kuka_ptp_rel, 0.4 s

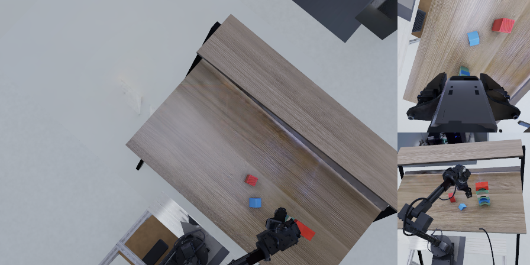R joints -27 -7 19 0 77 -142, 239 -118 171, 3 -1 -100, 91 42 2, 55. Camera 219 148 1184, 8 7 -99, 63 -78 0

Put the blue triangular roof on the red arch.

PTP_REL {A1 2.26, A2 6.73, A3 13.66, A4 0.17, A5 -18.85, A6 -9.75}
GRIP(55.6)
